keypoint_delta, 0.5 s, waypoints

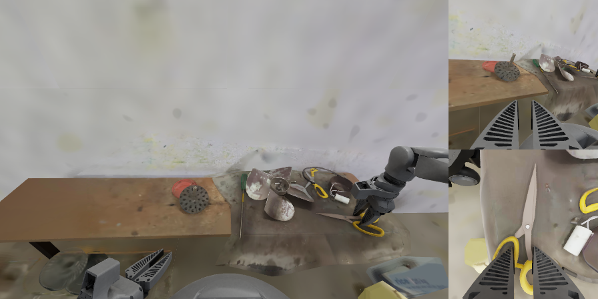R 566 669 442, 0 100 4, 8 -4 100, 36. L -176 574 252, 42 45 79, 91 -22 -36, 25. Base. Camera 690, 0 58 81, 100 -1 0

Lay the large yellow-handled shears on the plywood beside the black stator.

R499496498503498534497501462 L500500500504499499495501502 B500500500
